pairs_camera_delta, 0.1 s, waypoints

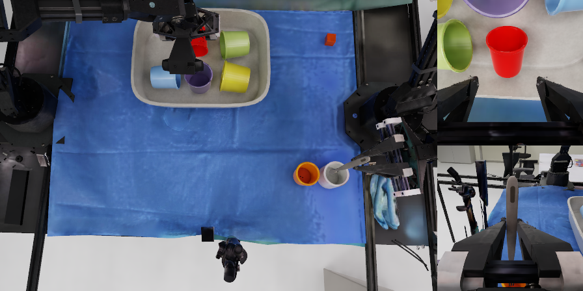R 276 34 660, -99 14 -3, -14 -97 20, 11. L -67 -284 851, 7 -8 99, -100 -1 7, 65. Camera 896, 0 -21 -98

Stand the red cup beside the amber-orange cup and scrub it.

R: position x=+0 y=+0 z=+0 rotation rx=-0.1 ry=+0.1 rz=+0.5 grip=-11 | L: position x=+1 y=-1 z=+6 rotation rx=+0.0 ry=+0.2 rz=-0.1 grip=-1
